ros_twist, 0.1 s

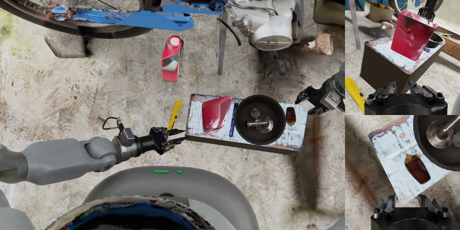R 443 -422 104, -5 16 -99, 56 82 10, 46. L 328 -35 89, 34 -83 -44, -81 -50 31, 25. Camera 115 -12 1264, 23 2 -97, 7 -100 0

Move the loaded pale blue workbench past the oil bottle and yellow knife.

right_twist: {linear: {x: -0.014, y: 0.028, z: 0.004}, angular: {x: 0.02, y: -0.01, z: -0.04}}
right_gripper: {position: 0.035}
left_twist: {linear: {x: 0.008, y: 0.022, z: 0.017}, angular: {x: -0.03, y: -0.02, z: -0.10}}
left_gripper: {position: 0.018}
